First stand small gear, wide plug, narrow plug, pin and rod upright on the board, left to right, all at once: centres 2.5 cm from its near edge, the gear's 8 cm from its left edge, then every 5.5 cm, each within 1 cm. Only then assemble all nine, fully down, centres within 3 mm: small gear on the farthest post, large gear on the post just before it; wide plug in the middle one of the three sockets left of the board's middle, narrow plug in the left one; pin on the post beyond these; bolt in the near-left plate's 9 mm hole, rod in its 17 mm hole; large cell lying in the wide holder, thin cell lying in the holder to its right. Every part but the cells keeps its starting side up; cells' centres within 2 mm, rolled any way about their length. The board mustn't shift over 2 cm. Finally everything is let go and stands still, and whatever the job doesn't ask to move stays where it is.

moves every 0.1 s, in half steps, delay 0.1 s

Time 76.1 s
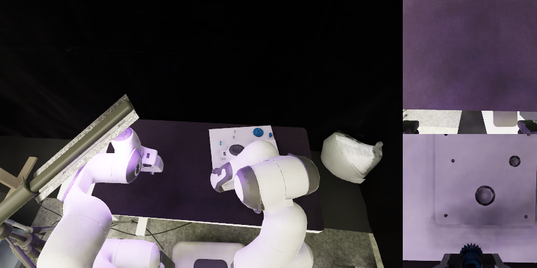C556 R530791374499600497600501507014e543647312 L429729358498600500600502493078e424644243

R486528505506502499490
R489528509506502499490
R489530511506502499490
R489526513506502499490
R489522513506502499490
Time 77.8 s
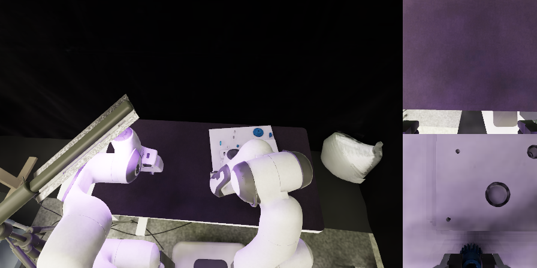C556 R528797374499600500600501506014e541650317 L429729358498600500600502493078e424644243

hold
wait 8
R502498500502502498514
R502498500502502498514
R502498500500500500514
hold
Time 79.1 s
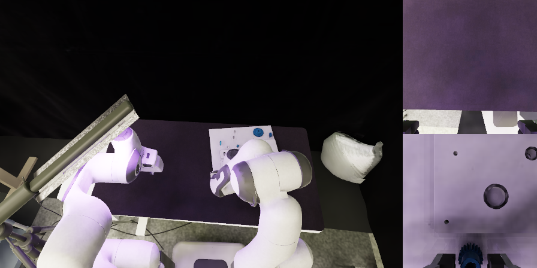C556 R528797375500600500600500506029e541651317 L429729358498600500600502493078e424644243

hold
hold
hold
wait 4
R500482498
R500464498
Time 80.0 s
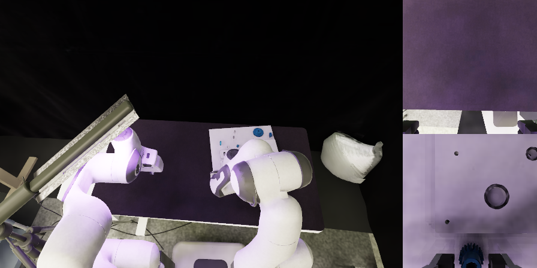C556 R528797375500600500600500506028e542650316 L429729358498600500600502493078e424644243

R509436507
R520412514
R539418530
R553432547
R562452556
